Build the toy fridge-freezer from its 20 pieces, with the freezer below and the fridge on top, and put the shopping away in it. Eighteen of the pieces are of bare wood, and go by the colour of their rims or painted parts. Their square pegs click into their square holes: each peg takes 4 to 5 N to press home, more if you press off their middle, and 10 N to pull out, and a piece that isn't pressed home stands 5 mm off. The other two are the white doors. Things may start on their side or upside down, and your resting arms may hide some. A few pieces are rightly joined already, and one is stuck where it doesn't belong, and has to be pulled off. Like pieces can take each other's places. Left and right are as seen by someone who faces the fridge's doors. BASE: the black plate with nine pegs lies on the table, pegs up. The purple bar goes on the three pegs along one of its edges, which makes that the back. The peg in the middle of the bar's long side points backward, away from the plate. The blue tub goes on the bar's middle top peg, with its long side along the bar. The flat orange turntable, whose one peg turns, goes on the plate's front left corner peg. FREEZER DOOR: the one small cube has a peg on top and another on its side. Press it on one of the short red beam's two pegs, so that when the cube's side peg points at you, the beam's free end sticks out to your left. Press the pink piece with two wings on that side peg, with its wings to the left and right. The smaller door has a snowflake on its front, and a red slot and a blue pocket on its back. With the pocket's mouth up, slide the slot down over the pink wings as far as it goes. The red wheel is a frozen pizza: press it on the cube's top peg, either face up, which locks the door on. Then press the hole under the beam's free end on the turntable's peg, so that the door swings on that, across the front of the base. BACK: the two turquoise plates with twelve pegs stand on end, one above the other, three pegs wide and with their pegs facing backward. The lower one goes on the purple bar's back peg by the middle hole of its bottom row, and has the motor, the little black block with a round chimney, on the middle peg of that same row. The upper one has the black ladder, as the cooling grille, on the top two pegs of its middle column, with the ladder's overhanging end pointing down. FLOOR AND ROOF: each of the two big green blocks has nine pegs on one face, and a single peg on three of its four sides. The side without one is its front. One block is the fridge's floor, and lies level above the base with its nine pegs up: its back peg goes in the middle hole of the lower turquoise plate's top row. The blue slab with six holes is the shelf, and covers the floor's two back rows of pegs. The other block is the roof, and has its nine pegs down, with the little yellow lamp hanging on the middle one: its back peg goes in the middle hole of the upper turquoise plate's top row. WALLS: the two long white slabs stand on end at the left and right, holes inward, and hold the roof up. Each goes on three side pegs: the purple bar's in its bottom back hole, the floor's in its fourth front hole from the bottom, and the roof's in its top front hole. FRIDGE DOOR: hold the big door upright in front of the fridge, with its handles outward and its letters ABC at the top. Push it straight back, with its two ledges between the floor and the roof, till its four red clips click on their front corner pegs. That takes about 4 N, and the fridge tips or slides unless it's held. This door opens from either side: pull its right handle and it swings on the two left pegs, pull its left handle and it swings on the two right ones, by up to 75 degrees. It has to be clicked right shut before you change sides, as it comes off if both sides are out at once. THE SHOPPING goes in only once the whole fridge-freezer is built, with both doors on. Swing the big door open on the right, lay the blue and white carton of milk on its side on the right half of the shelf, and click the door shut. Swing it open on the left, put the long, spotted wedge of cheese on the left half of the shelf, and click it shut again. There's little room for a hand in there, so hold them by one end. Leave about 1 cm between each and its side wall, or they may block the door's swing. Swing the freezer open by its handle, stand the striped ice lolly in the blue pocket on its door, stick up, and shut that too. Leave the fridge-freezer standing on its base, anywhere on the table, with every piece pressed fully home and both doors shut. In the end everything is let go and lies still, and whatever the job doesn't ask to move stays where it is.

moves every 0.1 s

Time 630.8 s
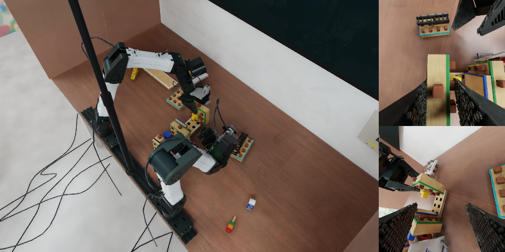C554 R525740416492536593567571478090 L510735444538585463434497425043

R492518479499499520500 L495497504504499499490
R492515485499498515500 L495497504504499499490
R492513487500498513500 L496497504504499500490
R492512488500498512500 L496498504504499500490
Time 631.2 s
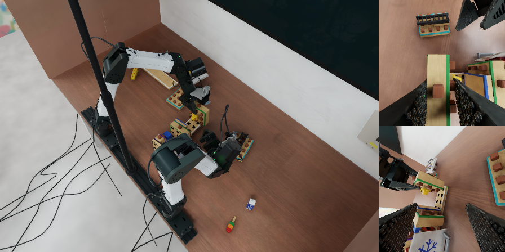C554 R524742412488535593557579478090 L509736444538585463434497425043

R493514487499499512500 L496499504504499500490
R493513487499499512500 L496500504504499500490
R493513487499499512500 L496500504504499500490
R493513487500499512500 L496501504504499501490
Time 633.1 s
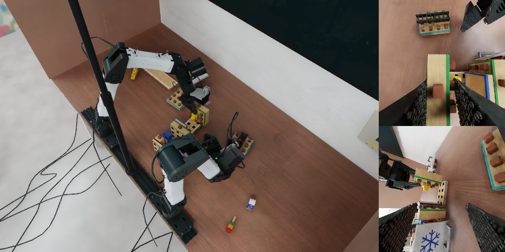C554 R523746408483534593545587477090 L509736444538585464434498425043

R497506496 L497499503
R497504497 L497499503
R499502499 L497499502
L497499502
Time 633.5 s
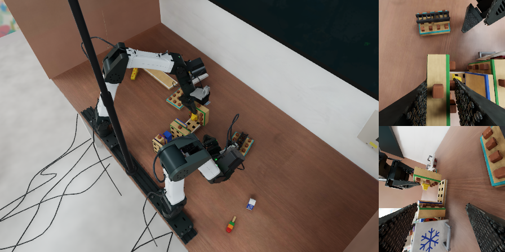C554 R522747407482533593543587477090 L509736444538586465434498425043

L497499502
L497498502
L497498502
L498497502
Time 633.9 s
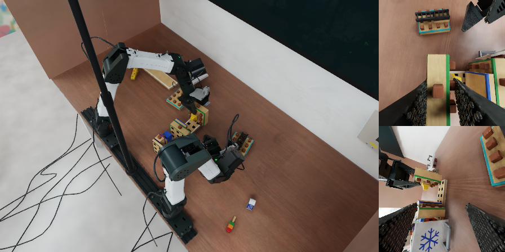C554 R522747407482533593543587477090 L509737445537586465434498425043

L499497502
L499496502
L499496501
L499497501
L499497501
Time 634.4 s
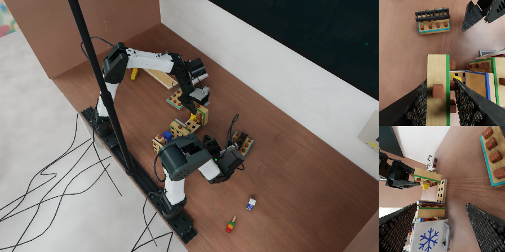C554 R522747407482533593544587477090 L508737445537586465434498425043

L500497501
L500497501
L500497501
L500497501
L500497501
L500497501
L500497501
L500498501
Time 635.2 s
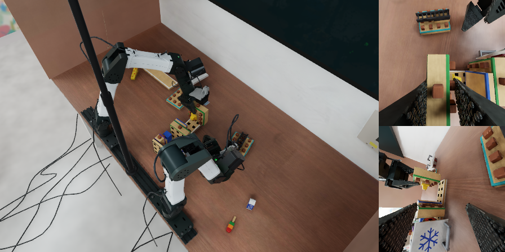C554 R522747407482533593544587477090 L508736445538586466434499425043

hold
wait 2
L499504502
L499508502500499501490
L499510503
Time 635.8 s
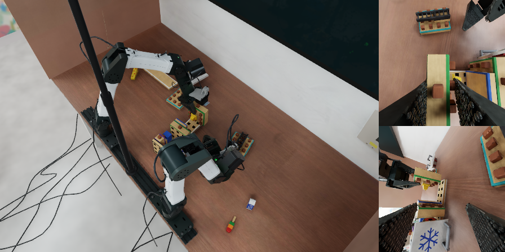C554 R522747407482533593544587477090 L508737445538586466434500425043

L499511503
L500512501499500502490
L499513498499500503490
L500512498
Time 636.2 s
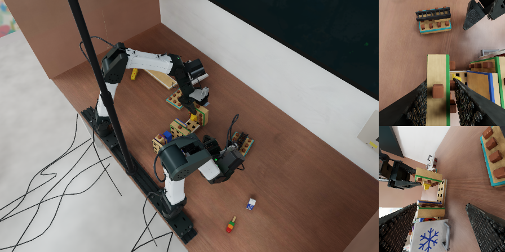C554 R522747407482533593544587477090 L509738445539586467434501425043

L500510499499500502490
L500508499
L500507499
L500507499
L500507499
L500508499
L500508499
L500507499
L500507499
L500507499
L500507499
L500507499
L500507499
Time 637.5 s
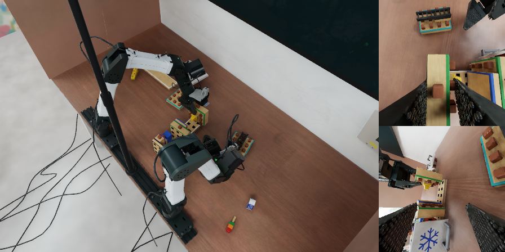C554 R522747407482533593544587477090 L509738445539586467434501425043

L500507499
L500505499
L500502499
hold
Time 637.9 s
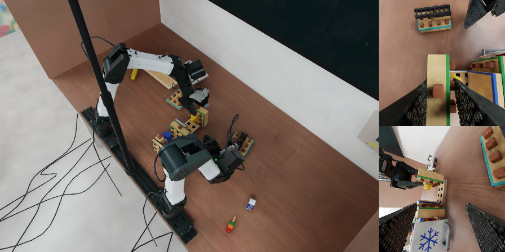C554 R522747407482533593544587477090 L508740445538586466434499425043

hold
L500501501
L498502503498499501490
L499503500
L500504498
L501505497
L500505498
L500505498
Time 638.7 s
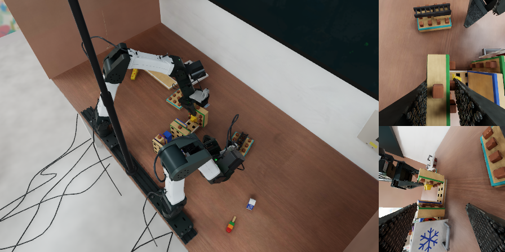C554 R522747407482533593544587477090 L509740445537586466434499425043

L500505498
L499506498
L499506497
L499506497
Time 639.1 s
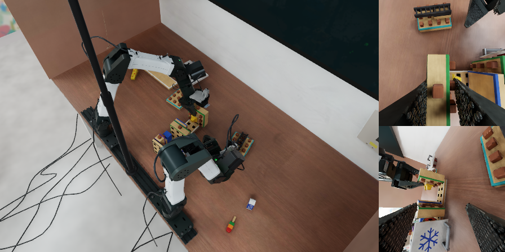C554 R522747407482533593544587477090 L509741445538586466434499425043

L499506498
L499506498
L499506498
L499505498
L499505497
L499505497
L499505496498500501490
L499506497
L499506499
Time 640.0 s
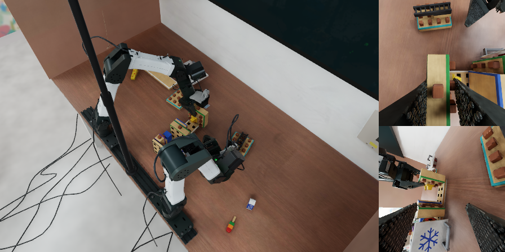C554 R522747407482533593544587477090 L509741445537586466434499425043

L499505498
L499504497
L499504498
L499504498
L499504498
L499504498
L499504498
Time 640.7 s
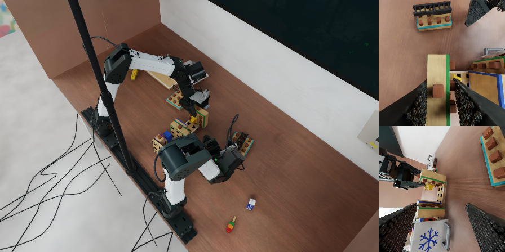C554 R522747407482533593544587477090 L509742445537586466434499425043

L499503498
L499503498
L499502499
hold
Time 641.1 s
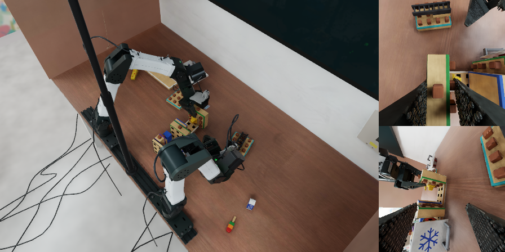C554 R522747407482533593544587477090 L509743445537586465434498425043

hold
L495514500501499504490
L490528501501499507490
L487532501502499509490
L484535502502499511490
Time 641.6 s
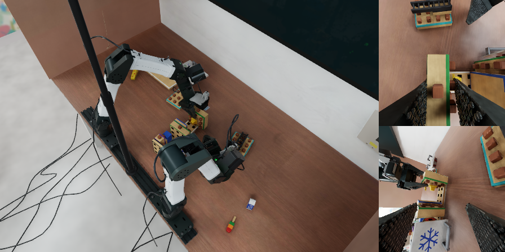C554 R522747407482533593544587477090 L509745445537586465434498425043

L481536501502499513490
L479541502503499515490
L476545502503499516490
L474550502503499518490
L474549502503499518490
L475549502503499517490
L475549502503499517490
L475548502503499517490
L483532502502499511490
L491516503501499506490
L495508502500500503490
L500499502500500500490
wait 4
L500498501500500500521
L500496501500500500521
L500496501500500500518
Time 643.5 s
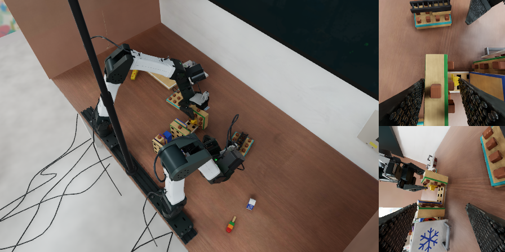C554 R522747407482533593544587477090 L508745444537586465434497425062

L501496502
L502496502
L502496503
L502496503
L502496503
L502496503
L502496503
L502496503
L502496503
L502497503
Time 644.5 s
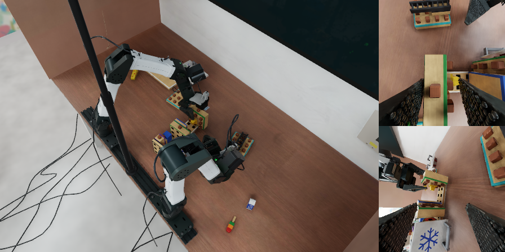C554 R522747407482533593544587477090 L508744444537586464434497425062

L502497503
L501498502
L501498502
L500499502
L500499502
L500499502
L500499502
L500499502
L500499502
L500499502
L500499502
hold
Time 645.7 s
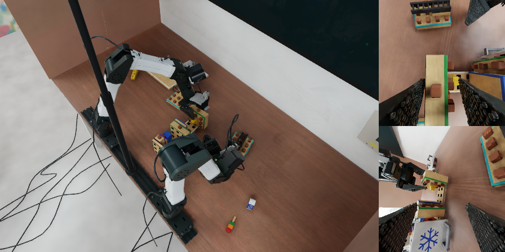C554 R522747407482533593544587477090 L509744445537586465434497425062

hold
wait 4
L499487502
L499476504501500498500
L498470507501499497500
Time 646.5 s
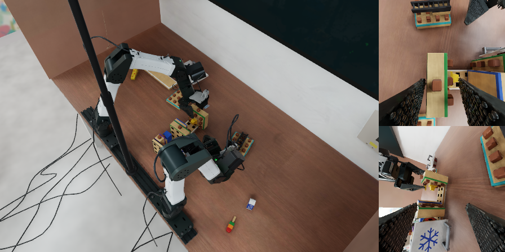C554 R522747407482533593544587477090 L508741446536587465435496424062

L496467508500497497500
L491476513498490500500
L486486517497483502500
L484494520495478504505
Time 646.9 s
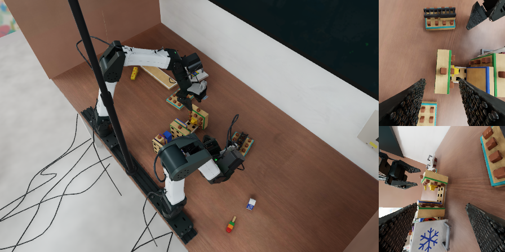C554 R522747407482533593544587477090 L505734451540586468442497419064

L481500520493475506505
L482504520493474507505
L482506520493474507500
L483505520493473507500
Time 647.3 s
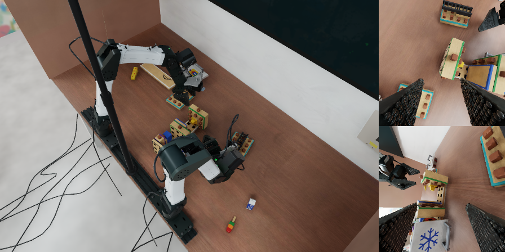C554 R522747407482533593544587477090 L501734458543587474464490407069

L483504521493473506500
L483505521493472506505
L482505521493473506505
L482506520493473507505
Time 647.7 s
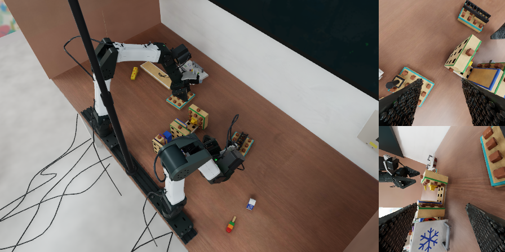C554 R522747407482533593544587477090 L496734466544588481489484402074

L482506520493473506500
L482507520493472506500
L481507521493472506500
L482507521494472506506
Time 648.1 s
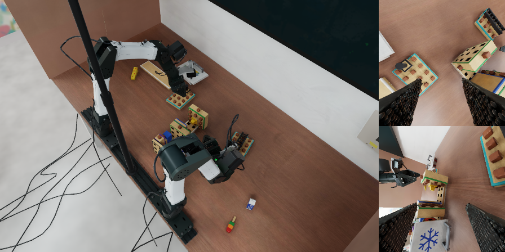C554 R522747407482533593544587477090 L492734474544589488516479404077

L482508521494472506506
L483508521494472506505
L484508522494472506500
L488507515495480504500
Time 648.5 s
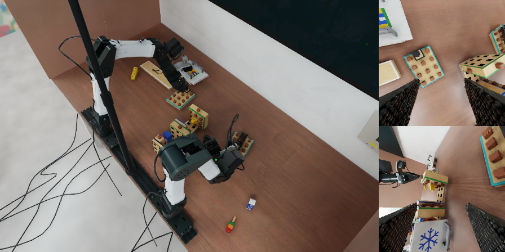C554 R522747407482533593544587477090 L488735481542590495541476412083

L490507514495481504500
L490507514496482504500
L491507515496482504500
L493506511497487504500
